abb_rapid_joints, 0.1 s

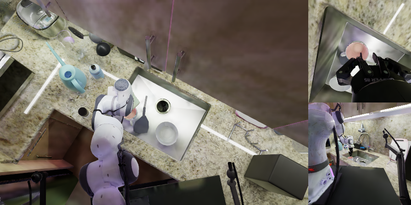R joints 10 66 -16 -79 23 138 86, 690 -33 -36, -4 2 -100, 98 -22 -5, 42. Camera 344 -139 1372, 23 -3 -97, -17 -99 0
MoveAbsJ [10.2,65.5,-16.5,-78.5,23.4,138.0,85.8], vmax, fine, tool0;
g_MoveTo 41.9;

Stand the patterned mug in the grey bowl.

MoveAbsJ [8.9,72.1,-16.0,-70.9,23.4,137.3,86.7], vmax, fine, tool0;
g_MoveTo 42.2;
